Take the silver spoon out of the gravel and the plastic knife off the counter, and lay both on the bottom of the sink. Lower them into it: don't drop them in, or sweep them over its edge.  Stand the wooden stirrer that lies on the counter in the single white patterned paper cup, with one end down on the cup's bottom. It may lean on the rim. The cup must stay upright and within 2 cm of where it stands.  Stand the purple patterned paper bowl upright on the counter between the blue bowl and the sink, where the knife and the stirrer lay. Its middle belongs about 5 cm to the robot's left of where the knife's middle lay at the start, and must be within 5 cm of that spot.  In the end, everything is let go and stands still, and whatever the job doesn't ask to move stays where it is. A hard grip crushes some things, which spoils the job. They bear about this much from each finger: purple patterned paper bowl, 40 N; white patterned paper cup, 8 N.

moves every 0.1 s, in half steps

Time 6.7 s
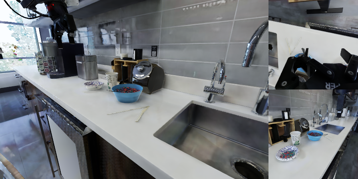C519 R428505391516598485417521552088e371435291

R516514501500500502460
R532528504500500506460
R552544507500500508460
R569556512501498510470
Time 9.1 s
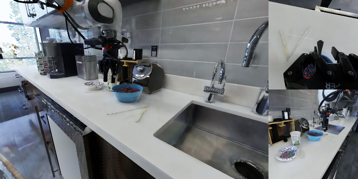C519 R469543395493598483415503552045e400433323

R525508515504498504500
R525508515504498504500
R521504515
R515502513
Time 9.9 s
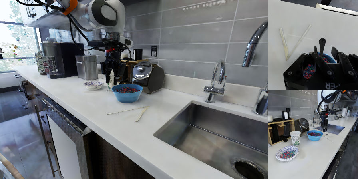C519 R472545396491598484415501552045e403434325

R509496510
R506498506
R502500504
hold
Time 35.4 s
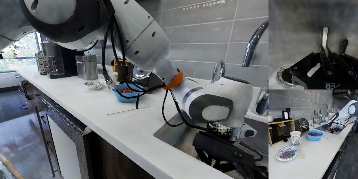C519 R568613335499600501424499565009e465491327

R509492510498506498523
R509492510498506498523
R507492510498504498523
R506492508498502500520
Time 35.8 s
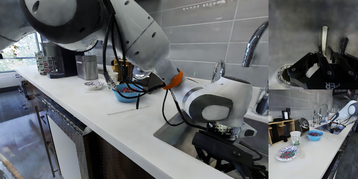C519 R569613336500600501426499567026e465492327

R504492504498500500511
R502490500
R500490498
R498492496
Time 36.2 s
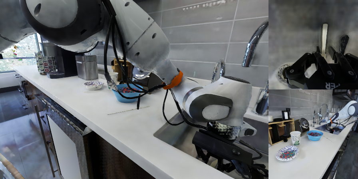C519 R570613337500600501426500567033e465492327

R496492496
R494494494
R494494494
R494494496
R496494496
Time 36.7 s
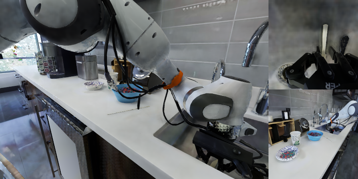C519 R570613336500600500425500567033e465492327

R496496498
R498496500
R498496500
R498496500
R498496500
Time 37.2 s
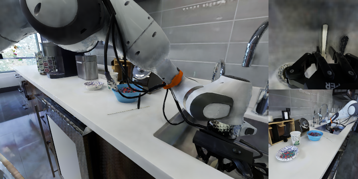C519 R570612336500600500425500567033e465492327

hold
hold
hold
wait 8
R500478500500502498500
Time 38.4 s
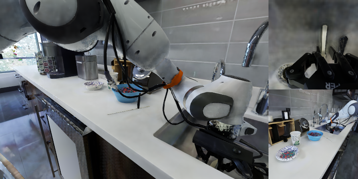C519 R569612336499600500426499567033e464491327

R500458500500504498500
R500432500500506500500
R498414500500508500500
R496404500500508500500
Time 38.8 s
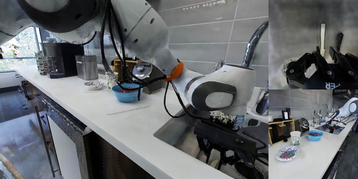C519 R570603336500600500428500569033e463486327

R494402498500508500500
R492404498500508502500
R490406499500508502500
R490408501500508502500
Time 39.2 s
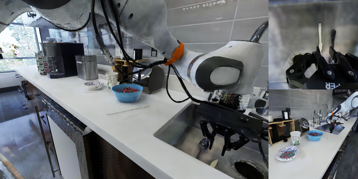C519 R570589336500600500430500572033e460478327

R490410501498508502500
R482412505498508500500
R476414509500510500500
R461420516500510500494
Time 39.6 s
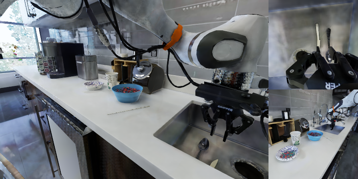C519 R568574337500600500434500575032e455470327

R449426521500510502493
R433440526500510502500
R422452531500510500500
R414468533500510500500
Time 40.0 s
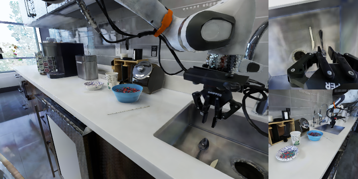C519 R560564341499600500439499579026e448460328

R410480535500510498500
R412492535500510496500
R414500535500508494500
R416502535500508494500
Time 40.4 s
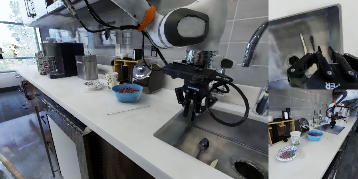C519 R545563347497600499443499582026e439451328

R418502535502508494500
R420500535502508494500
R422498535502508492500
R424498536502508492500
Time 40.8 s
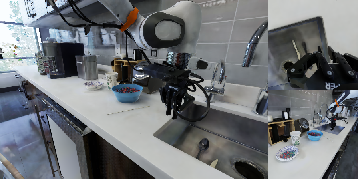C519 R532564353496600499446499584026e430445328

R424496538502508492500
R424496538502508492500
R426496540502508492500
R428496540502508492500
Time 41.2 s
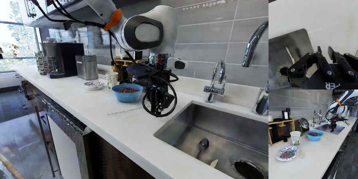C519 R518565358496600499450499586026e422440327

R428494540502508492500
R430494542504510492500
R430494542504510492500
R430494542504508492500
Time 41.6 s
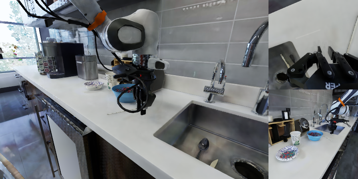C519 R504566364496600498454500589026e415437325

R432492542504508492500
R432492544504508492500
R436492544504508492500
R460490534504506492500
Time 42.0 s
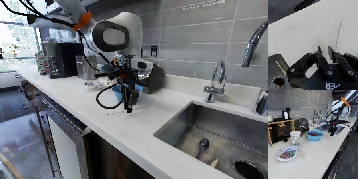C519 R491567369496600498457500590026e409434322

R468490532504506492500
R476490527504506492500
R480492529504506492500
R486492527504506492500
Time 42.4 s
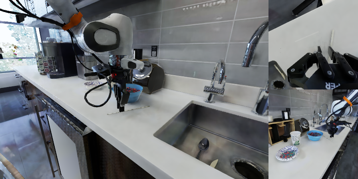C519 R484567371496600498459500591026e405433321

R491492527506504492500
R497490524506504492500
R499490524504502492500
R501490524504502494500
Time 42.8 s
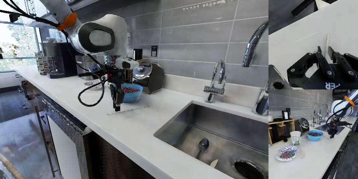C519 R480567373497600498460501592026e403433319

R503490524504502494500
R505490524506502494500
R505490524506504494500
R511490521506502494500
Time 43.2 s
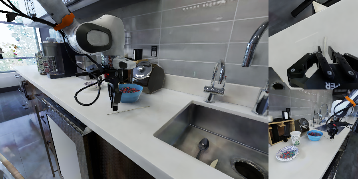C519 R477567374497600498461501592026e402432319

R515490521504502494500
R519490519504502494500
R521490519504502494500
R521490519504500494500
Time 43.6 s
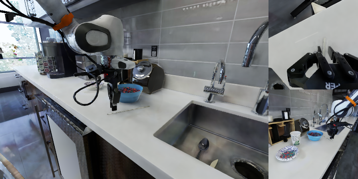C519 R476567374497600498462501592026e401432319

R523490519504500494500
R521490515504500494500
R517492511
R512496507
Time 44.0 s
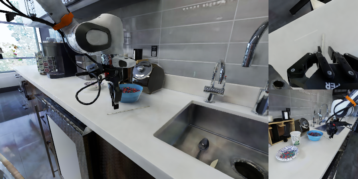C519 R478566376500600500462500592026e401432319

R506498504
R504500502
hold
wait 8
R500516500
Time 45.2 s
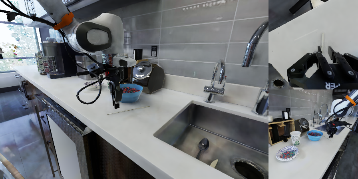C519 R479566376500600500462500592026e402432319

R500524502
R500530504
R502526504
R502524504
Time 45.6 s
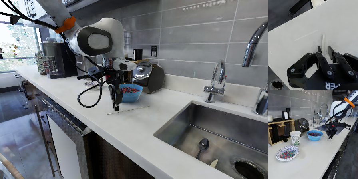C519 R479569376500600499461501592026e403433321

R502520504
R500518504
R500520504
R500520504
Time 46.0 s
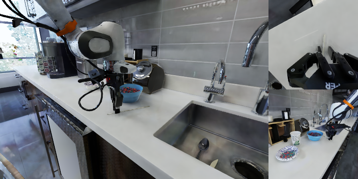C519 R479572377500600499461501592026e405434323

R500518504
R498512504
R500500500500500500500
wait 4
R500502500
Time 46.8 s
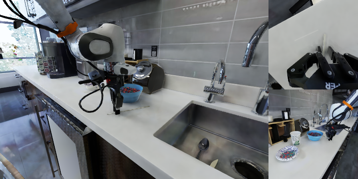C519 R479573377500600499461501592026e406434323

R500502500500500500474
R500502500500500500474
R500502500500500500478
R500502498500500500487
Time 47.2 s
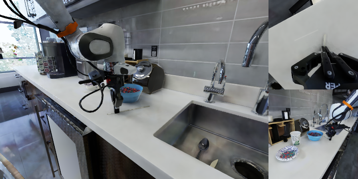C519 R479573377500600499461501592004e406434323

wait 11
R500480498
R500460498
R500430498502502500496
R500404498
R490388507502506502496
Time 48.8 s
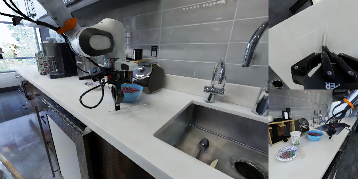C519 R481568377501600500462501592004e404433321

R481382515502508504496
R468396536500516508496
R457412555501522512496
R448428573501526514496
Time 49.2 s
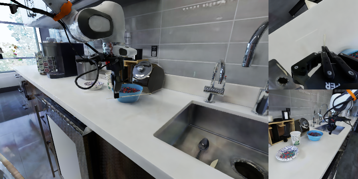C519 R479555381499600499469500595004e398432317

R445438585501528516496
R443442589501530518496
R445444591503530518496
R451448593503532520496
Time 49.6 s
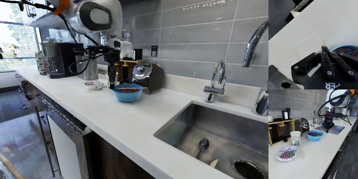C519 R473549391495600500482499598004e397432318

R453450595503532520496
R455452597501532522496
R458450601501532522496
R458450603501532522496
